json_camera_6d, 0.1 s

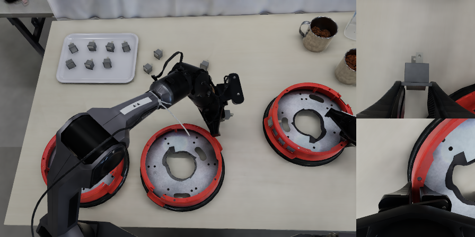R 445 59 809, 7 41 91, -74 -59 33, 9. L 113 -11 835, 40 32 86, 9 92 -39, 24. Camera 853, -7 -38 -92
{"right": {"position": [0.445, 0.059, 0.809], "rotation": [-0.666, 0.697, -0.265, -0.742, -0.586, 0.326], "gripper": 0.009}, "left": {"position": [0.113, -0.011, 0.835], "rotation": [0.912, -0.230, -0.339, 0.089, 0.919, -0.385], "gripper": 0.024}}

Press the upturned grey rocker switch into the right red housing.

{"right": {"position": [0.444, 0.059, 0.814], "rotation": [-0.686, 0.681, -0.258, -0.725, -0.606, 0.327], "gripper": 0.000}, "left": {"position": [0.152, 0.001, 0.815], "rotation": [0.893, -0.280, -0.352, 0.141, 0.917, -0.372], "gripper": 0.017}}
